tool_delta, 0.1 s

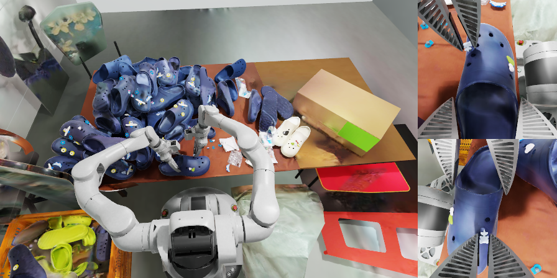R -87 1203 681, -21 96 -21, -30 14 95, 16. L -192 1222 632, 38 93 1, 9 -3 -100, 106. Camera 1298, 0 84 55, 100 1 0

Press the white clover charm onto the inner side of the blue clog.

R502498505501501500486 L500500500500500500493
